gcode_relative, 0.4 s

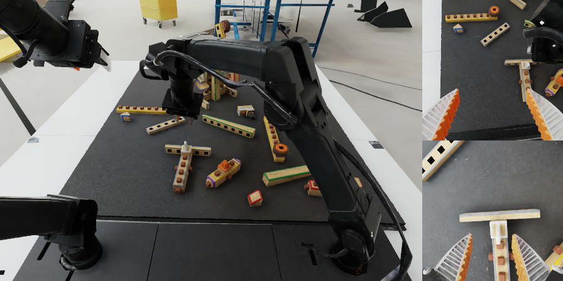R 351 93 164, 36 4 -93, -14 -99 -10, 39. L 213 251 384, 68 -10 -73, -12 -99 3, 63. Camera -218 11 557, 77 0 -64, 1 -100 1

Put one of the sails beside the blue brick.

T1 G91 G1 X-3.4 Y3.8 Z-18.4 A-0.9 B1.5 C1.1 S37.8
T2 G91 G1 X0.4 Y1.0 Z0.4 A0.0 B0.0 C0.0 S63.3
